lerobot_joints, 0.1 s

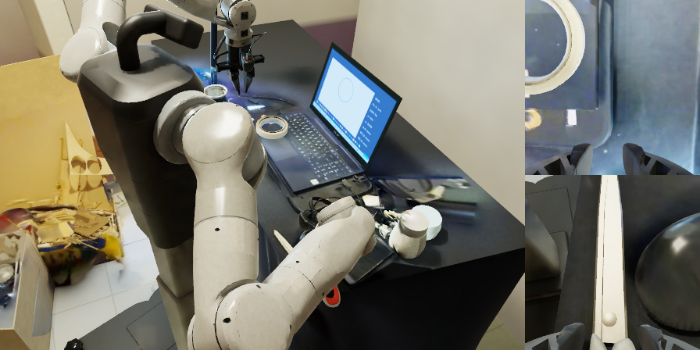R joints -158 -46 130 -134 -3 14 67, 152 -275 36, 12 44 -89, 97 -26 0, 32. L joints 143 49 -129 -95 -32 11 -65, 435 228 166, 0 0 -100, -92 39 0, 17. Camera -342 -614 853, 53 51 -68, 69 -72 0
{"right_j1.pos": -157.6, "right_j2.pos": -45.9, "right_j3.pos": 130.4, "right_j4.pos": -133.8, "right_j5.pos": -3.0, "right_j6.pos": 13.8, "right_j7.pos": 66.5, "right_grip.pos": 39, "left_j1.pos": 142.8, "left_j2.pos": 49.1, "left_j3.pos": -128.8, "left_j4.pos": -94.5, "left_j5.pos": -31.9, "left_j6.pos": 11.3, "left_j7.pos": -64.5, "left_grip.pos": 21}

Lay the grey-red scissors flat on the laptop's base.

{"right_j1.pos": -156.3, "right_j2.pos": -45.8, "right_j3.pos": 128.6, "right_j4.pos": -133.4, "right_j5.pos": -4.2, "right_j6.pos": 14.2, "right_j7.pos": 66.3, "right_grip.pos": 39, "left_j1.pos": 142.7, "left_j2.pos": 49.2, "left_j3.pos": -128.9, "left_j4.pos": -94.2, "left_j5.pos": -31.9, "left_j6.pos": 11.2, "left_j7.pos": -64.5, "left_grip.pos": 22}
